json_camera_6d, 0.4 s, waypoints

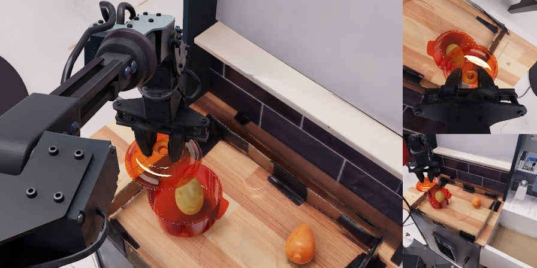R -41 12 621, 1 62 78, -97 -19 16, 21. Camera 597, 0 -62 -79
{"arm": {"position": [-0.041, 0.012, 0.621], "rotation": [-0.251, 0.759, -0.601, -0.968, -0.190, 0.164], "gripper": 0.021}}

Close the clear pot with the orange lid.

{"arm": {"position": [-0.020, 0.026, 0.610], "rotation": [-0.229, 0.770, -0.595, -0.973, -0.178, 0.144], "gripper": 0.006}}
